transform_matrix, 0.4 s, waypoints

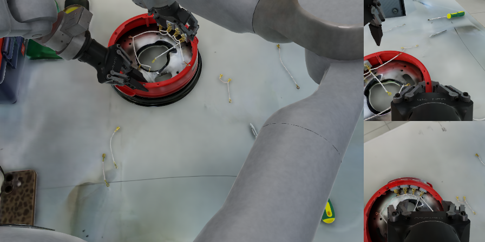R 609 -168 109, 21 -17 -96, -54 -84 3, 73. L 488 -93 69, -14 -69 -71, -98 20 0, 14. Camera 9 -194 904, 42 2 -91, 1 -100 -2
right matrix: 0.818 -0.536 0.211 0.609 -0.510 -0.844 -0.167 -0.168 0.268 0.029 -0.963 0.109; gripper: 0.073
left matrix: -0.139 -0.980 -0.141 0.488 -0.693 0.199 -0.693 -0.093 0.707 0.002 -0.707 0.069; gripper: 0.014

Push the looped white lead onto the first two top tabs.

right matrix: 0.840 -0.529 0.123 0.580 -0.520 -0.848 -0.098 -0.222 0.156 0.018 -0.988 0.107; gripper: 0.052
left matrix: -0.138 -0.981 -0.138 0.487 -0.696 0.195 -0.691 -0.092 0.704 0.001 -0.710 0.066; gripper: 0.000
